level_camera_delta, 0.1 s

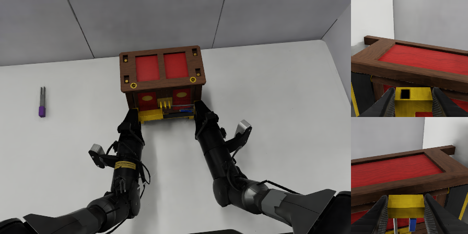R 66 628 270, -25 23 94, 2 97 -24, 35. L -103 630 247, 3 24 97, -4 -97 24, 36. Camera 760, 0 93 37, 100 -1 0

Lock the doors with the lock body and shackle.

R494501500500500500465 L500500500500500500464
